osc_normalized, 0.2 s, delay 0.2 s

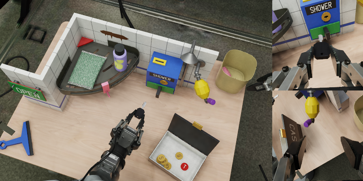R 537 -123 264, -3 56 -83, 81 -47 -35, 59. L 387 173 144, 93 -9 -35, -15 -98 -14, 26. Camera 83 78 994, 41 14 -90, 32 -95 0

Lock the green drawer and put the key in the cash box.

[0.000, 0.000, 0.000, 0.000, 0.000, 0.000, -0.19, -0.085, 0.011, -0.033, 0.236, 0.060, -0.310, 1.00]
